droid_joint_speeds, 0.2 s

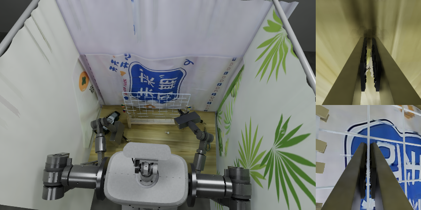R joints 108 -99 -81 -96 24 60 141, 591 -183 255, 81 37 -46, -42 91 -2, 2. L joints 63 95 74 71 -10 -102 105, 419 231 22, -3 -37 -93, 100 -8 0, 5. Camera -159 -36 1514, 53 1 -85, 7 -100 2

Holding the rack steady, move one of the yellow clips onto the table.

[0.00, 0.00, 0.00, 0.00, 0.00, 0.00, 0.00, 1.00, 0.00, -0.01, 0.00, -0.13, 0.01, 0.08, 0.02, 0.72]
